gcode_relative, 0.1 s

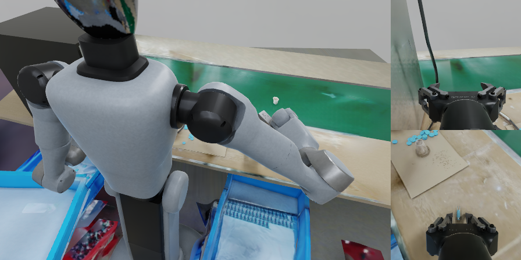R 432 -334 12, 23 36 -90, 85 -53 0, 32. L 541 226 188, 95 -13 -29, -14 -99 -1, 102. Camera -384 -290 862, 70 21 -68, 28 -96 0

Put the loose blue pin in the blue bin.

T1 G91 G1 X-0.3 Y0.4 Z-1.1 A0.0 B0.0 C0.0 S28.4
